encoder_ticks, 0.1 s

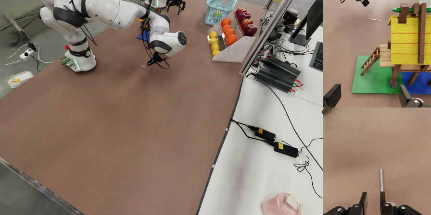R joints -44 47 63 -115 -21 104 -134, 411 -359 87, -58 13 -81, 21 98 1, 22. L joints 10 -12 -53 -155 -102 140 132, 313 153 176, 6 -76 -65, -100 -7 0, 89. Camera 861 -1141 862, -23 53 -82, 88 47 6
1545,2587,2762,740,1806,3235,519,22,2167,1915,1446,289,884,3640,3552,89

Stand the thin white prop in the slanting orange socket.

1575,2606,2745,740,1793,3264,536,22,2167,1915,1446,289,884,3640,3552,89
